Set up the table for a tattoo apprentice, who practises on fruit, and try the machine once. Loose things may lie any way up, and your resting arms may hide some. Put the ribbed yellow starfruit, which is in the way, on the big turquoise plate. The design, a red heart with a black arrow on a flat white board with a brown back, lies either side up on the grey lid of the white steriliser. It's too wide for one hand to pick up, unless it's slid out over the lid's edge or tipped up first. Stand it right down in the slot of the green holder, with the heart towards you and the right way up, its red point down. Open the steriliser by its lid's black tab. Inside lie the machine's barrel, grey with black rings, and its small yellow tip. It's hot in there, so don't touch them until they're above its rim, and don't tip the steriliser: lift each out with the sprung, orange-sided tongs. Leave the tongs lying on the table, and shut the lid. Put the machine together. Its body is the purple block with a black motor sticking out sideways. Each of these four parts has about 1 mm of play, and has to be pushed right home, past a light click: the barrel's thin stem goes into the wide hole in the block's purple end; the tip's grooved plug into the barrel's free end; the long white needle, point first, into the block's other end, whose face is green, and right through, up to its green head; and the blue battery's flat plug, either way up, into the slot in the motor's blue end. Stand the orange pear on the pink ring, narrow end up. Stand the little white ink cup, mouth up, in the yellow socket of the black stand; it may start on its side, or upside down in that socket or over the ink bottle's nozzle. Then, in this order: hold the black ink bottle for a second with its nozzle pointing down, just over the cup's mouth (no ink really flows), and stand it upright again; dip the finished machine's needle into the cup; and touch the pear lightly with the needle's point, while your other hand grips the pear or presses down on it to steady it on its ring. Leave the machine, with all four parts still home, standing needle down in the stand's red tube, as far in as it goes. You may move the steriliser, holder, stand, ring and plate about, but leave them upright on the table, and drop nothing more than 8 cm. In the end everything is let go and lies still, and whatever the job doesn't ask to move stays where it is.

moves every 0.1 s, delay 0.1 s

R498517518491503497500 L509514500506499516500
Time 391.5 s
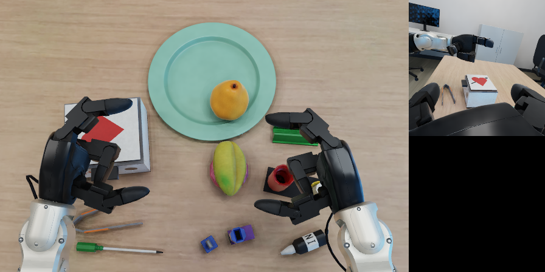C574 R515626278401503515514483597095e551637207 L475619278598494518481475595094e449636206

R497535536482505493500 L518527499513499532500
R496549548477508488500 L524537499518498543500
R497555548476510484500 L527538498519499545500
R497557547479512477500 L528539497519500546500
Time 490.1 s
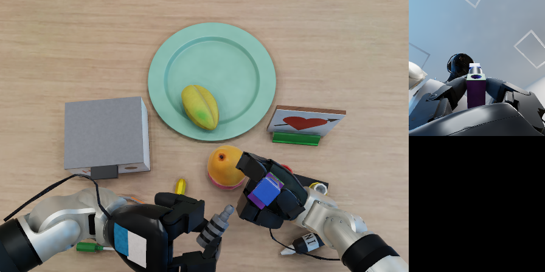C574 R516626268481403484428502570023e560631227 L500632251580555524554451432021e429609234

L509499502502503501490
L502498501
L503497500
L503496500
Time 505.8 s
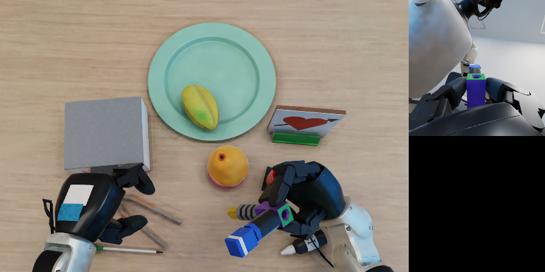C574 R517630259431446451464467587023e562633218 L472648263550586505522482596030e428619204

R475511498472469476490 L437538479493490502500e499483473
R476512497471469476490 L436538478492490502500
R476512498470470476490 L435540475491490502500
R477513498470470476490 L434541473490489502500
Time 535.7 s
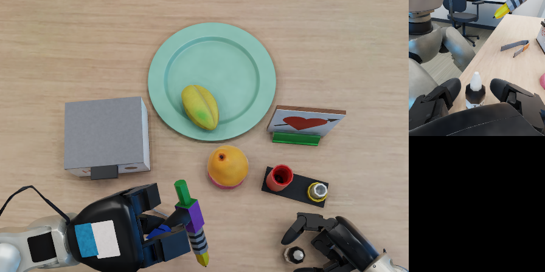C574 R529671245410532470468497595041e576620214 L488632254560575527580444478023e429621213

R500500499500500500507
R500499500500500500506
R500499500500500500506
R500500499500500500506
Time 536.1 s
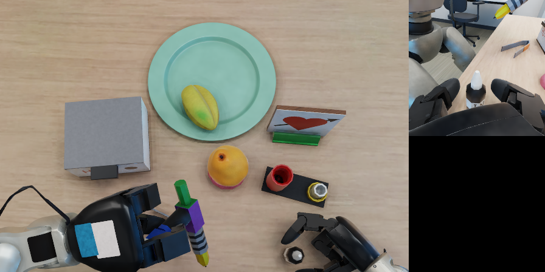C574 R529671245410532470467497594043e576620214 L488632254560575527580444478023e429621213

R500501499500500500505
R500501499500500500505
R500501500500500500505
R512495504500500500505 L521504505513506504490
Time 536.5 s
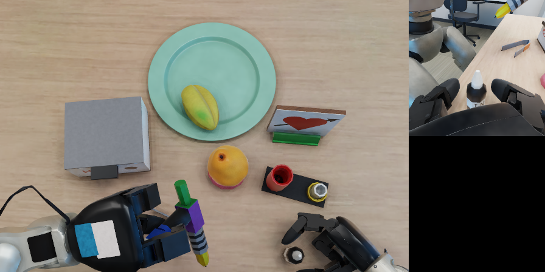C574 R529671245410533470467497594043e577620215 L488632254560575527580444478023e430622214

R525490509500500500505 L542507509526513508490
R522479523492497501505 L551508508532522507490
R512472534484493502505 L546510503530528506490
R492465541473488502505 L527510500518520505490
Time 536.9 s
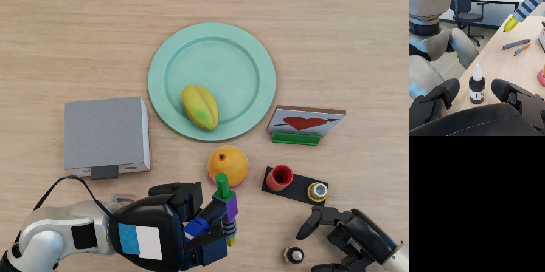C574 R535667249412532464462501593043e578617218 L501632256564567538575458449023e436627222

R478464542464486502505 L511510498507509504490
R468461538463485505500 L502506498
R464461532463485508500
R458461518471488515496
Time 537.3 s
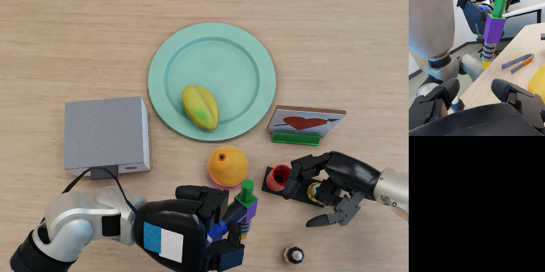C574 R527654263421510439444530577043e577612231 L505635255566566537569466436023e440627228

R455460510478493520500
R470472504488498515500 Le496496502
R485482505496500509500 Le496496502
R496490506501501504500
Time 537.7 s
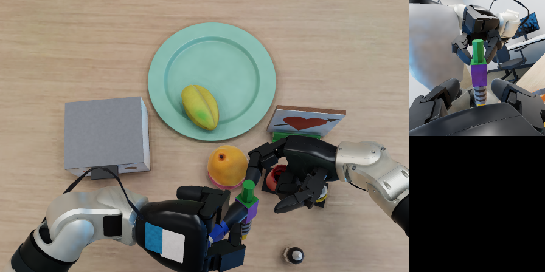C574 R514644265428481433432537563043e570614239 L506635255566566537569467436023e440627228

R497492506502500503500 L501498500
R497492505
R498493505
R498494504
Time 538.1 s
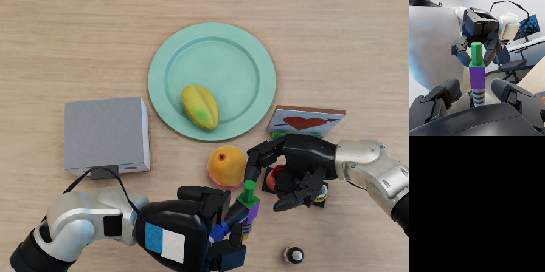C574 R514643266429480433431536563043e570614240 L506635255566565536569466436023e439627228

R499496503
R499497502
hold
hold
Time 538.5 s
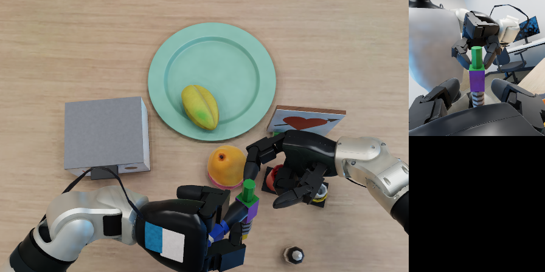C574 R514642266429480433431534563043e570614240 L506635255566565537569466436023e439626228

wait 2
R494499494
R489497489501501500500
R486496484
R487497484
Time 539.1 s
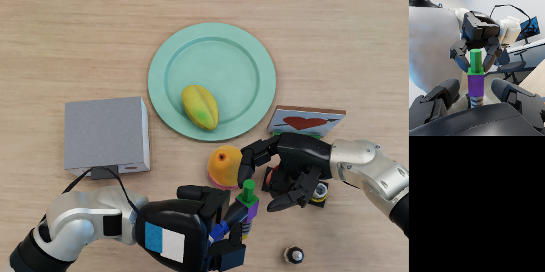C574 R511641265428481433431533564043e571614239 L506635255566565537569466436023e439626228

R490498488
R494499492
R498501496499500500464
R500502497499500499464
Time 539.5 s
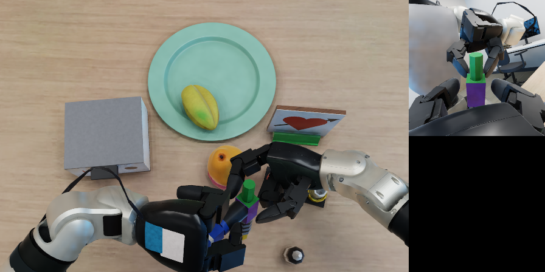C574 R507640261428481433431533564043e572614238 L506635255566565537569466436023e439626228

R501502498499500499475
R501502498499500499487
R501502499499500499487
R501502499499500499487
R501502499
R501502499
R501502499
